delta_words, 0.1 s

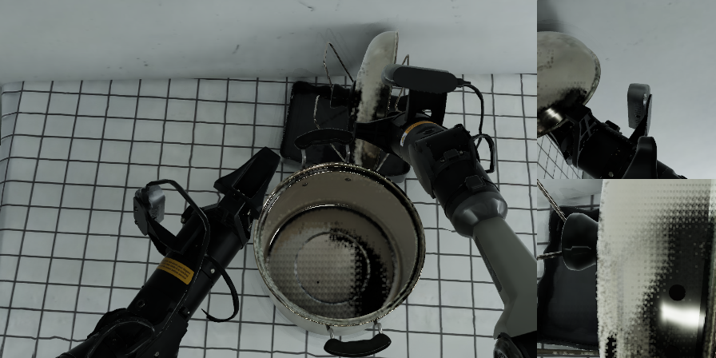R 176 939 467, -7 82 57, 99 13 -7, 10. L -9 758 321, 54 6 84, 16 -99 -3, 68. Camera 1085, 0 92 38, 100 0 0

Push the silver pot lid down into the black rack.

R right 5 up 11 near 8 cw 1 tipleft 4 close 1 L right 0 tipaway 0 open 1
